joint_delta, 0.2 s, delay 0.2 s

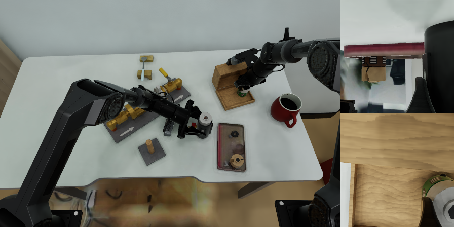R joints 0 136 -85 6 29 -28, 469 -280 61, 21 8 -97, 37 -93 0, 39. L joints -29 157 -95 -86 58 -34, 305 -100 51, -26 -84 -47, 95 -30 0, 50. Camera -10 0 728, 48 2 -87, -3 -100 -3

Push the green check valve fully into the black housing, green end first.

R503430531496538500461 L500501501503498500459
